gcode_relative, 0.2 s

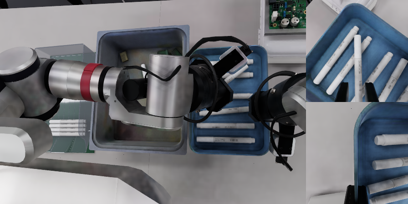R 220 -271 154, -1 23 -97, -4 97 23, 2. L 271 -155 191, 26 -30 -92, -76 -64 -1, 22. Camera 134 -186 856, 13 26 -96, 7 -96 -26

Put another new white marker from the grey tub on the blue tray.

T1 G91 G1 X0.0 Y0.0 Z0.0 A0.0 B0.0 C0.0 S0.0
T2 G91 G1 X-8.8 Y52.2 Z11.3 A-0.4 B-0.3 C3.5 S20.2
